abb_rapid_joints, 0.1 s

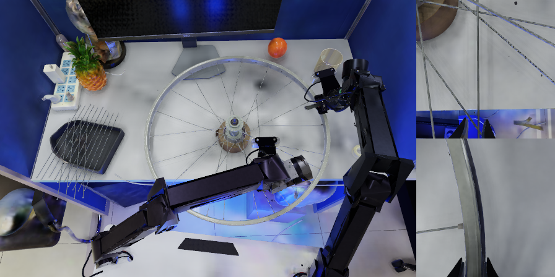R joints -5 126 114 -56 -12 -26, 520 -312 91, 35 16 -92, 39 -92 -1, 13. L joints -67 138 130 -70 -26 -70, 282 -134 85, 45 0 -89, 11 -99 5, 11. Camera 12 -14 886, 40 7 -91, 11 -99 -2
T_ROB_R: MoveAbsJ [-4.9,125.9,114.5,-56.2,-11.8,-25.7], vmax, fine, tool0;
T_ROB_R: g_MoveTo 13.3;
T_ROB_L: MoveAbsJ [-67.0,137.5,130.3,-70.5,-26.4,-69.5], vmax, fine, tool0;
T_ROB_L: g_MoveTo 11.0;

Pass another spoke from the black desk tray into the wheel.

T_ROB_R: g_MoveTo 0.0;
T_ROB_L: MoveAbsJ [-67.6,131.3,125.8,-70.1,-25.6,-70.2], vmax, fine, tool0;
T_ROB_L: g_MoveTo 10.5;
